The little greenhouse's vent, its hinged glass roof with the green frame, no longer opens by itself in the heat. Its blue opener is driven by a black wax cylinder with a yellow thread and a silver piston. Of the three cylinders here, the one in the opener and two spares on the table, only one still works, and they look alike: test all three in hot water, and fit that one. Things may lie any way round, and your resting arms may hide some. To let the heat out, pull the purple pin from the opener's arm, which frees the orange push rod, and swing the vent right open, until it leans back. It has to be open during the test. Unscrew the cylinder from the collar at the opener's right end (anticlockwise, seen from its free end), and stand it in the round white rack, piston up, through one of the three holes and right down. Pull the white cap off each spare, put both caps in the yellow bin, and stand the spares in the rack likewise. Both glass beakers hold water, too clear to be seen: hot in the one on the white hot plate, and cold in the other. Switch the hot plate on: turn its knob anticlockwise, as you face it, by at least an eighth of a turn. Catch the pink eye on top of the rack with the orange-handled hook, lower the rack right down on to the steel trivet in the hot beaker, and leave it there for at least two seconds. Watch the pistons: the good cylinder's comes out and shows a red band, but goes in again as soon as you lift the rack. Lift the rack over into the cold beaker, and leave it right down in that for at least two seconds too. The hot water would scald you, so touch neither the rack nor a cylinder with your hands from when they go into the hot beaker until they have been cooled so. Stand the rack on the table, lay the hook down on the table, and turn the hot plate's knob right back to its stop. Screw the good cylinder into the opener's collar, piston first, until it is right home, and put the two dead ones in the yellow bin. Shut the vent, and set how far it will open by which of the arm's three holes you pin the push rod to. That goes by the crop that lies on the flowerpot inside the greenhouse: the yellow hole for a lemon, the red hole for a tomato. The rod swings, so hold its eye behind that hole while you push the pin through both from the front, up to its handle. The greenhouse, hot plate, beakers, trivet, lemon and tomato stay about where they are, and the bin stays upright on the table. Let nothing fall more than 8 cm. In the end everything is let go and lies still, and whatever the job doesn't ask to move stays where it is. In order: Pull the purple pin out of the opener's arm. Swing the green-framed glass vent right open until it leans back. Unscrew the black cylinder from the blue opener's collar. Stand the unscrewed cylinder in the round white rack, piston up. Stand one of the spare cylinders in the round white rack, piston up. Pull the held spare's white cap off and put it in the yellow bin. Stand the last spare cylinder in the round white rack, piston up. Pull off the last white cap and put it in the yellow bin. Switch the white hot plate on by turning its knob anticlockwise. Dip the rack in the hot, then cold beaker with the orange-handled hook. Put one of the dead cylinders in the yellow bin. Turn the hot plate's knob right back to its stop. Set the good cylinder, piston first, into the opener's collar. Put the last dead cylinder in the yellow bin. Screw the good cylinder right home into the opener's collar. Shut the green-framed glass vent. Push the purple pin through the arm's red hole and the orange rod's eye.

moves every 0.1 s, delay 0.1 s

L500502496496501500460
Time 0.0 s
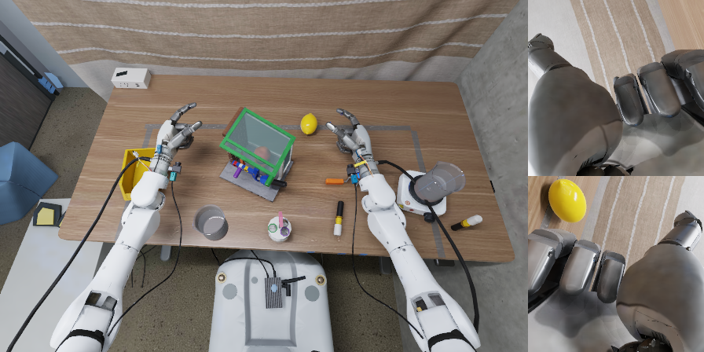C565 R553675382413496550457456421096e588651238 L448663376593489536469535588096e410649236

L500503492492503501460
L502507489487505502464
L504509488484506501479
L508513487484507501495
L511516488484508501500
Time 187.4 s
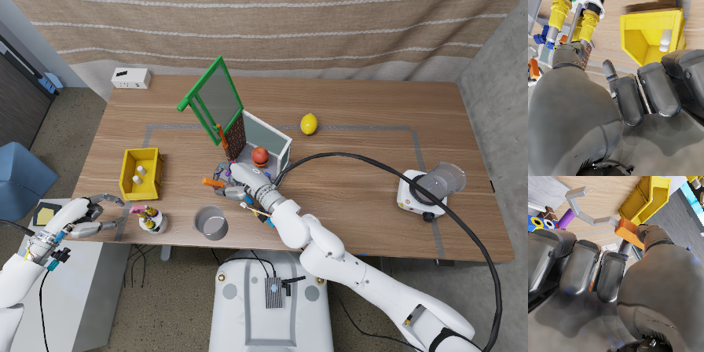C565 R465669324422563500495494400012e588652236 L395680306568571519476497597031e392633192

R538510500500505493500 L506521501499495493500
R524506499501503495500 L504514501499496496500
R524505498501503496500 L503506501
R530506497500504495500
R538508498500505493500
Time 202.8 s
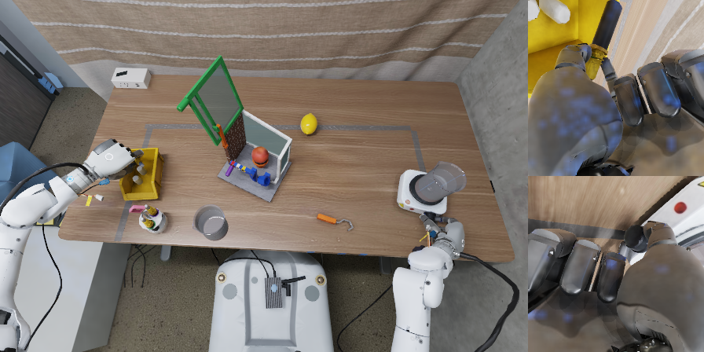C565 R630705310491581558403479514028e565659192 L392689353488584553550458576017e385624230

R499501500502499509500
R499501500502500510500
R499501499502500510500
R499501500502499509500
R499501500502499509500
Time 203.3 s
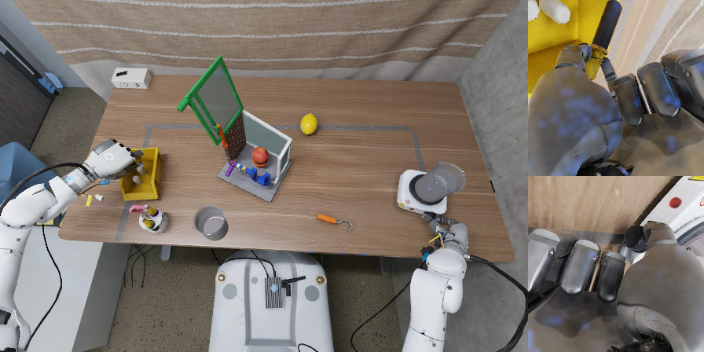C565 R630705310479576561408464513028e567659192 L392689353488584553550458576017e385624230

R499501499502499509500
R499501499502500509500
R499501499502500509500e498502506
R499501499502500509500
R498501499502500508500
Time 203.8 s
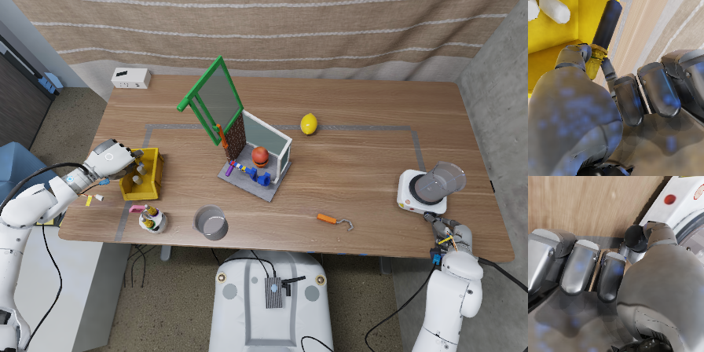C565 R630705310467570563414450510028e568659194 L392689353488584553550458576017e385624230

R498502499501500507500
R498502499501500506500
R497502500500499505500
R497502500500499503500
R497502500
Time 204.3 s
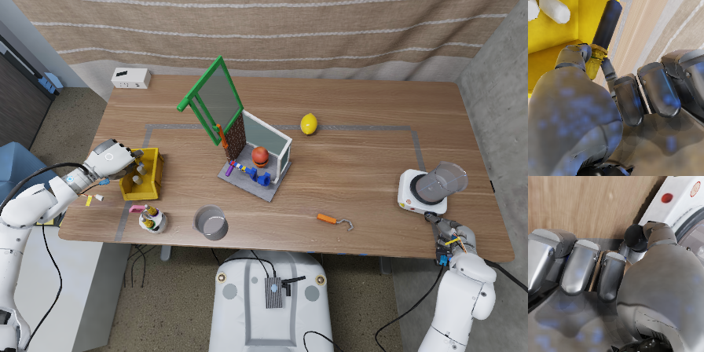C565 R630704310461566565419443509028e569659195 L392689353488584553550458576017e385624230

R498502500500500502500
R498502500501500503500
R498502500501500503500
R498502499
R497502500
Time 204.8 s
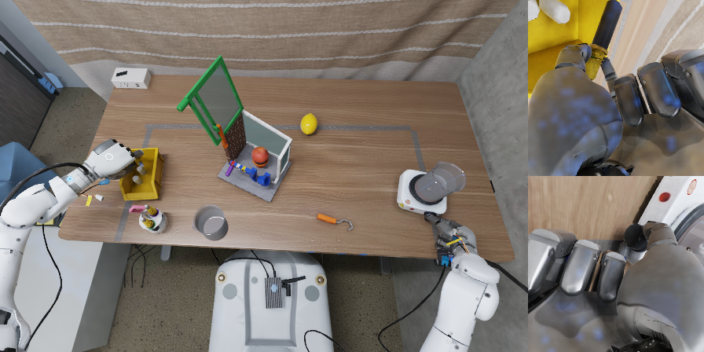C565 R630704310459564565420440509028e570659195 L392689353488584553550458576017e385624230

R497502500
R497502500
R497502500
R497502500
R497502500
R497502500
R497502500
R497502500
R497502500
R497502500
R497502500
R497502500500500501521 L499510500500501501500
R497502500500500501521 L499520500
R498502499500500501510 L500527499
L500528500
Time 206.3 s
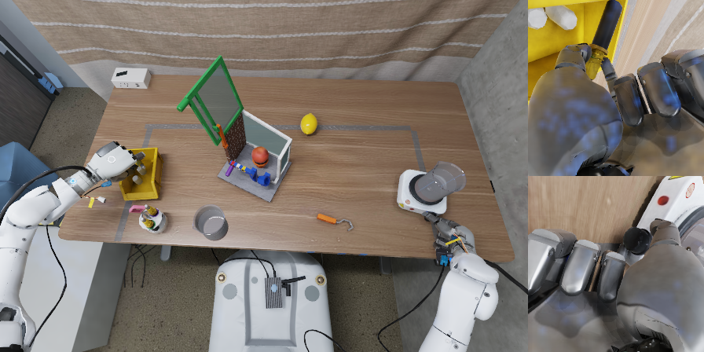C565 R629705310458563565421439508042e569659196 L392693353488583554551459576017e386626232

R502500498 L500526500
R502500499 L501524501
R498500492 L501514501500499500520
R495500485 L500510497498499501520
R494501480 L500497495498500501509
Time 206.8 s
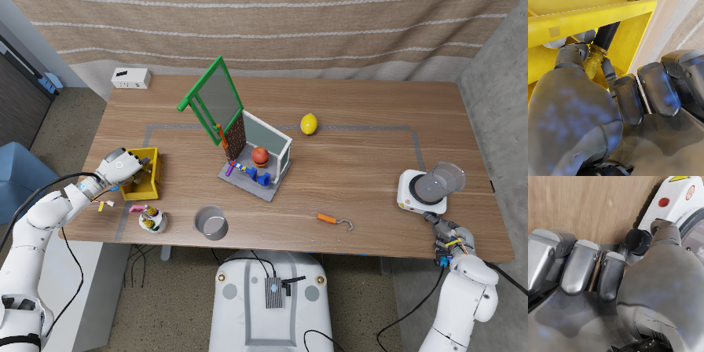C565 R629705309459563565421439509042e568659194 L392702355488583555550457575025e389629236

R493502480 L499486495
R496501487 L499472497
R499501494 L499464499
L500468499
L500474498
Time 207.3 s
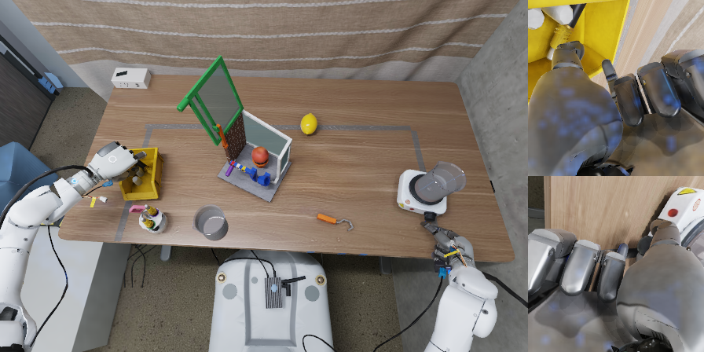C565 R627705303459563565421439509042e565658189 L392691354487583554550459576031e385625231

L503481487498499500500
L505485476496497500500
L508487468494494500500
L510484467494493500500
L511482468494494501500e494486460
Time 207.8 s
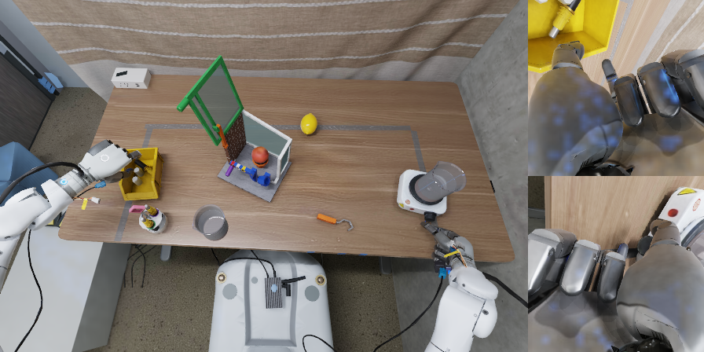C565 R627705303459563565421439509042e565658189 L394681346485587548544463582031e381619219

Re496502504 L511476474493491501500
Re496502504 L512470479492489501500
R499499502 L512472485494491501500
L512471489495491502500
L514468491493488502500
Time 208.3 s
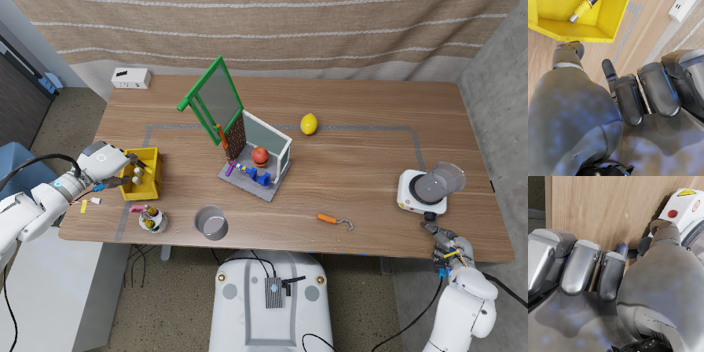C565 R626706303458563565421439509042e564658189 L399670335476592532529475592031e380616205

L514473494495491501500
L516475491496491502500
L518476484493487503500
L518481489496492501500
L519489484497493502500
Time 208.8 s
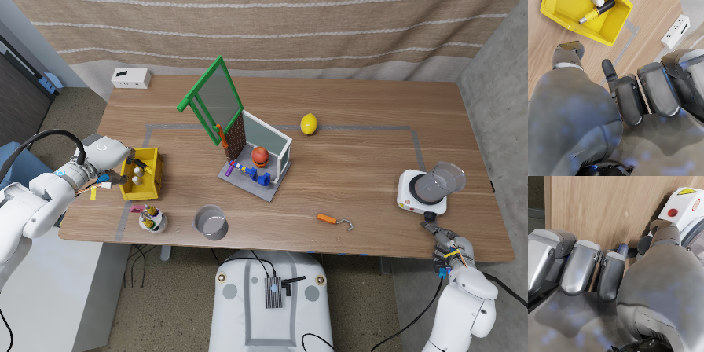C565 R627705303459563565421439509042e564658189 L405658330468593516509486599031e380616202

L518496474494489504500
L521497476495492503500
L519504475495494503500
L514510474495493503500
L515512474496495503500
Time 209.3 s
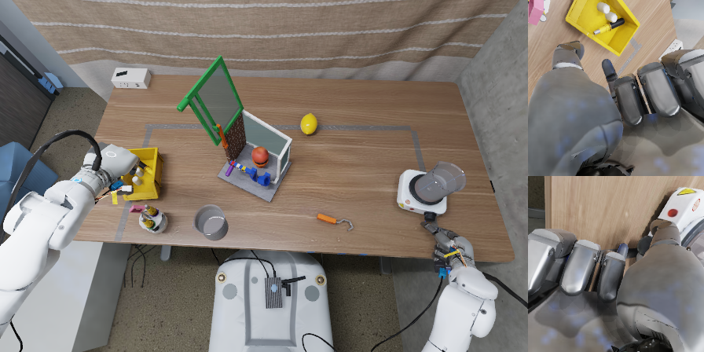C565 R627705303459563565421439509042e564658189 L411656319461592503492494599031e381616202

L512511478496496502500
L509509485497498501500
L504508490498498502500
L501509491498498502500
L502510491497498502500
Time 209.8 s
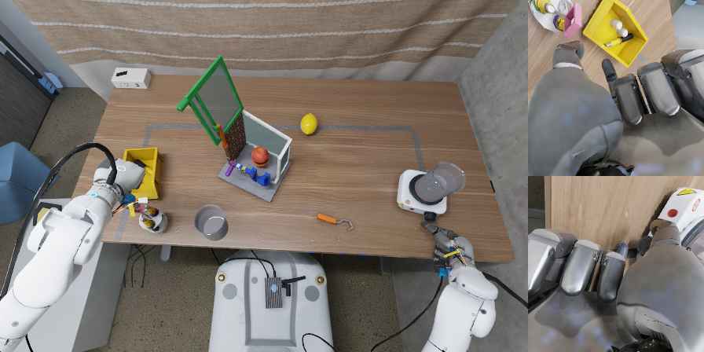C565 R627705303459563565421439509042e564658189 L414660312458590496485497599031e381616201

L501509492498498502500e496488502
L501508493498499502500e495487502
Re497501504 L500508492498499502500
Re497502504 L500507493498499502500
L501507493
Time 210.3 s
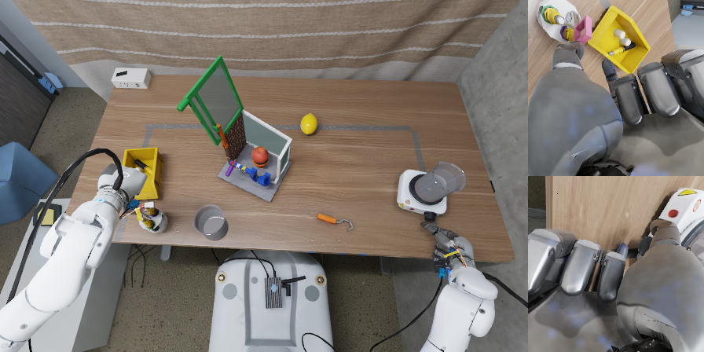C565 R626705303459564565421439509042e564658190 L413663309455589493482499598031e380613201

L501504496
R502500499 L501502498
L501501499
L501501499
L501501499
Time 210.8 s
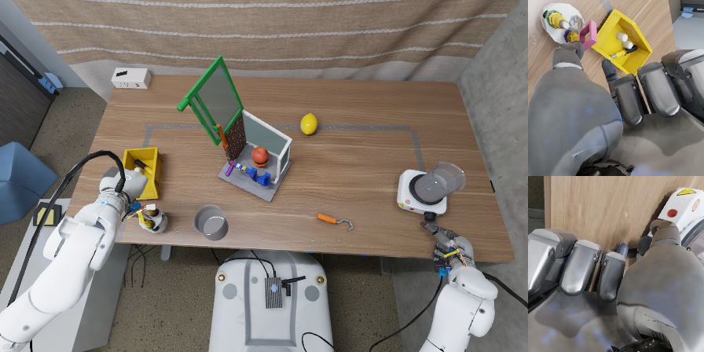C565 R627705303459563565421439509042e563659190 L413664308454589492481500598031e380613201

L501501499
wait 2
L499505499
L496510499500502500500
L493514498
L491514498499501500500
L492512499500502500500
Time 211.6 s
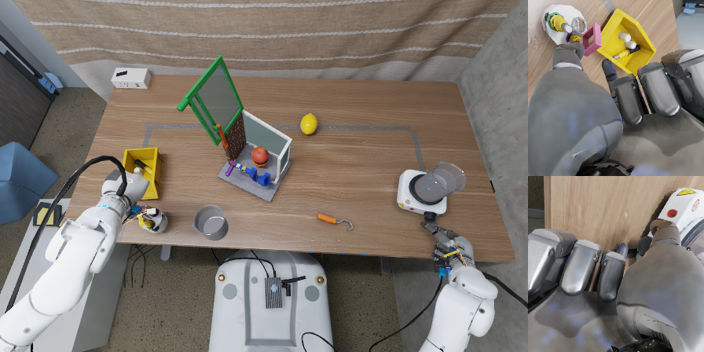C565 R627705303459563565421439509042e563659190 L412668307454589493484500599031e380613198

L493511499
L494509499e500498496
L496505499499500500467
L498502499499500500467
L498499501
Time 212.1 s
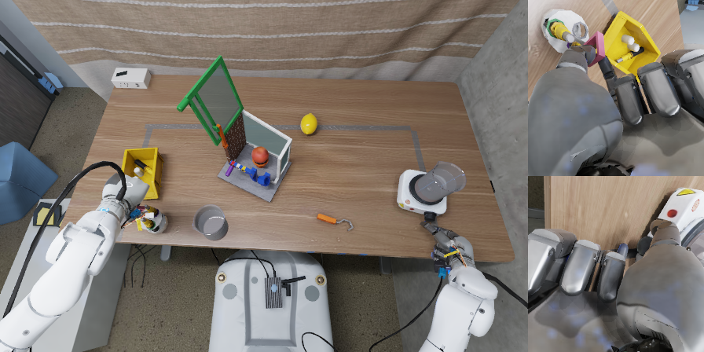C565 R627705303459563565421439509042e563659190 L411672307454589494486500599007e381613196

hold
hold
L498497500500501500497
L499495500500502500497
L499495501501506500497
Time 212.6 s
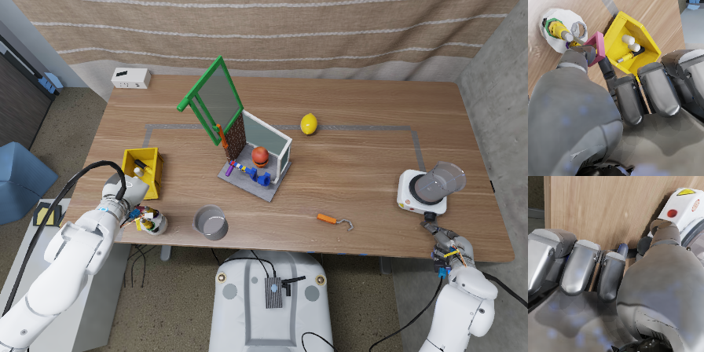C565 R627705303459563565421439509042e563659190 L410672307454589493488501599007e381613195

L499496502501509500497
L496498500501511501497
L496498501501513501497
L496499500500514500497
L495498501500514500497
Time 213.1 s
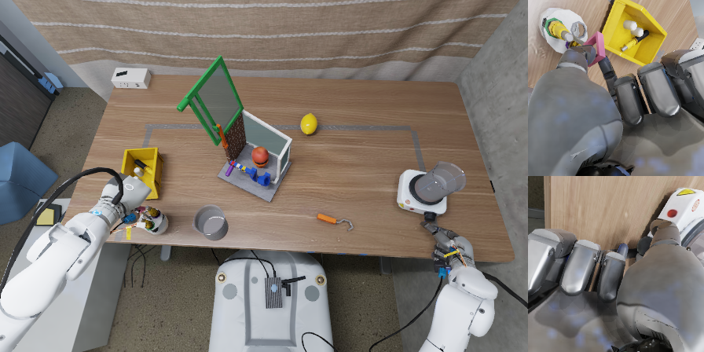C565 R627705303459563565421439509042e563659190 L411671307454589503508501600007e381611190

L494497501501514501497
L494497501501514501497
L495498500500514500497
L496498501500514500497
L496498502501514500497
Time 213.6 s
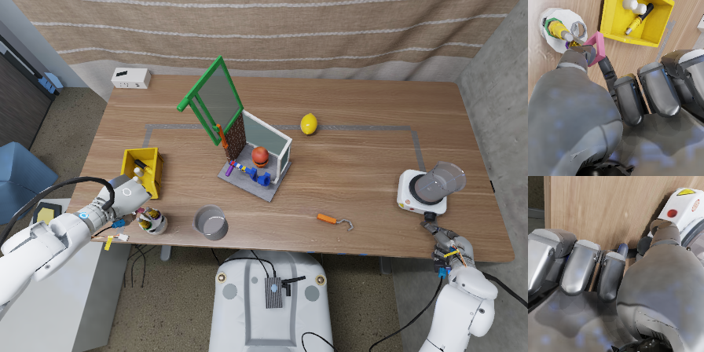C565 R627705303459563565421439509042e563659190 L411671306457589516535501594007e380608189

L496498502501515501497
L496499501500515501497
L496498502500515500497
L496497503501514500497
L496497503501514500497
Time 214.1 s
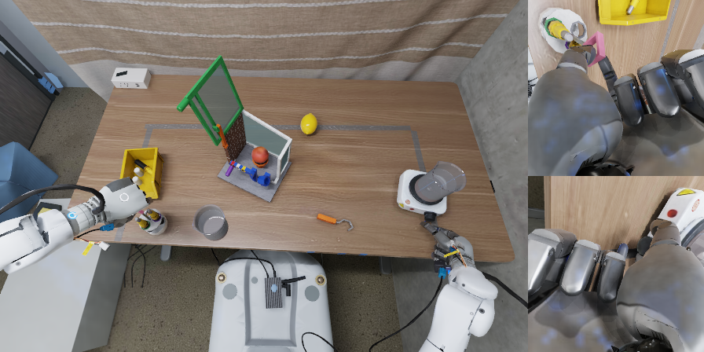C565 R627705303459563565421439509042e563659190 L411671306463589527559500580007e378605194

L498497503500514500497
L498497503500513500497
L498497503501511500497e498502514
L499499502501509500497e499504511
L501501503501506500497
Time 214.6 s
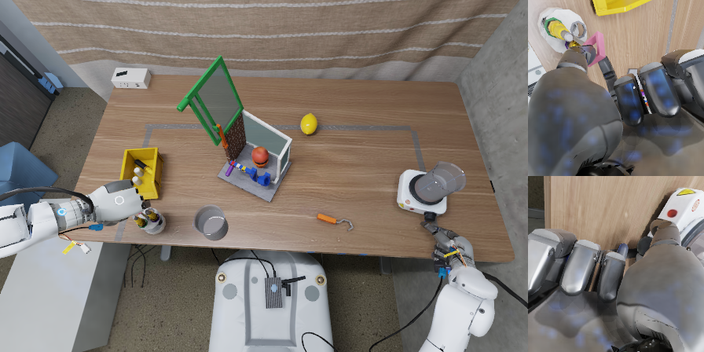C565 R627705303459563565421439509042e563659190 L410671306470589535576501565007e377603200

L501503502
L501503501
hold
hold
hold
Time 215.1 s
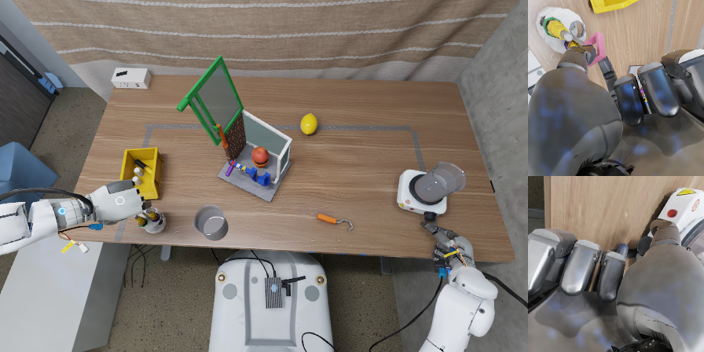C565 R627705303459563565421439509042e563659190 L410672307471588537579500562006e377603202

hold
L499501500499500500527
L499501500499500500527
L500500499500500500515
hold
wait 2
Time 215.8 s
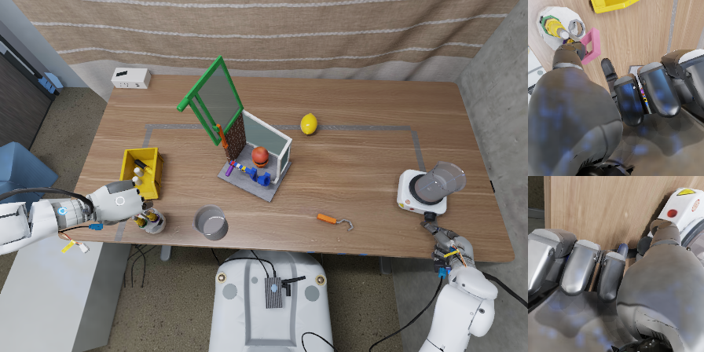C565 R627705303459563565421439509043e563659190 L410672307471588537579500562027e377603202

hold
L502490496
L505481491
L507477491
L506477492
L507495492501499504500
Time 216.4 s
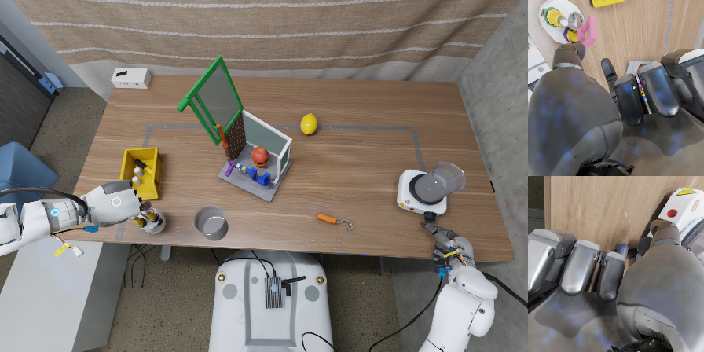C565 R627705303459563565421439509043e563659190 L412665304471589536579500562027e377604199

L507513492503497508500
L507528487504496509500
L507534485504497509500
L507533485503498507500
L510533486505497508500
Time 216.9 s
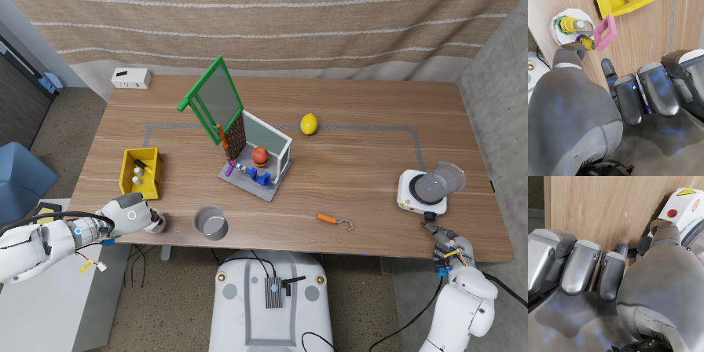C565 R627705303459563565421439509043e563659190 L412674300456580540574508566027e381608189

L511533487507497509500
L515525487505499505500
L520515493507498505500
L520508500511497508500
L522506497507499503500
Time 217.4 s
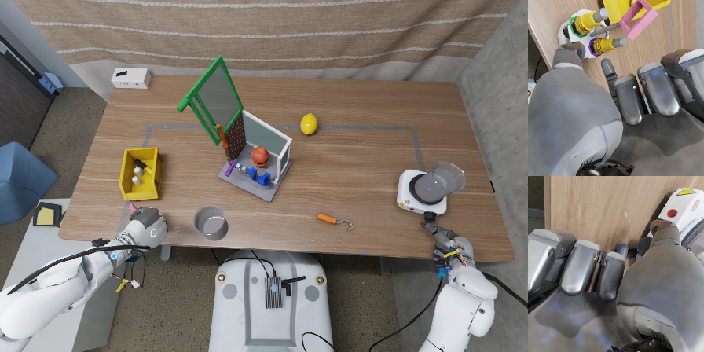C565 R627705303459563565421439509043e563659190 L414685298440564548569510572027e387615179

L518503499506499501500
L509499506508498504500
L512500505508498503500
L511501502505499501500
L506504501503499500500
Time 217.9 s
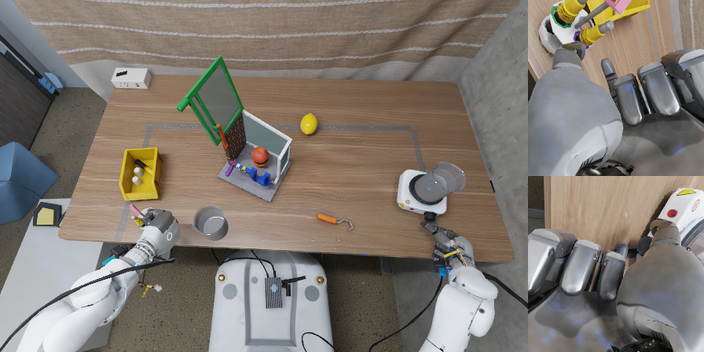C565 R627705303459563565421439509043e563659190 L420685300435553554566505575027e391619174

L500504503504498501500
L498506503504498501500
L499508502504498500500
L500506502503499500500
L501504500
